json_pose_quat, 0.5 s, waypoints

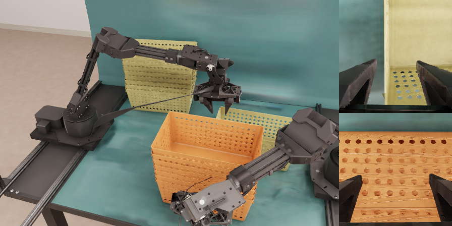R -272 -76 94, 61 0 -79, -1 100 -1, 70. L 84 -44 160, 22 -12 -97, -1 -99 12, 41. Camera -789 -166 807, 75 26 -60, 30 -95 -4
{"right": {"position": [-0.272, -0.076, 0.094], "rotation": [0.325, -0.005, 0.946, -0.002], "gripper": 0.070}, "left": {"position": [0.084, -0.044, 0.160], "rotation": [0.061, 0.992, 0.001, 0.109], "gripper": 0.041}}

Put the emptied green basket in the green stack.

{"right": {"rotation": [0.325, -0.004, 0.946, -0.002], "gripper": 0.069}, "left": {"position": [0.086, -0.042, 0.114], "rotation": [0.051, 0.993, -0.002, 0.109], "gripper": 0.030}}
